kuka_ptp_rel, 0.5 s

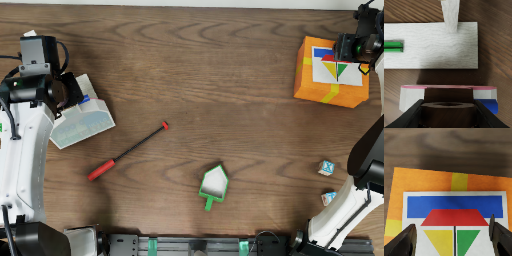R joints -19 119 102 -39 -9 -12, 518 -396 154, 56 -3 -83, -7 -100 0, 60. L joints 8 84 74 -55 -10 -16, 342 328 205, 39 25 -89, 46 -89 -5, 40. Camera 27 30 892, 33 -1 -95, 1 -100 2

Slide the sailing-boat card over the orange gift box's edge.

R: GRIP(60.3)
L: PTP_REL {A1 0.27, A2 -1.78, A3 2.19, A4 1.17, A5 -0.36, A6 0.29}
L: GRIP(0.0)
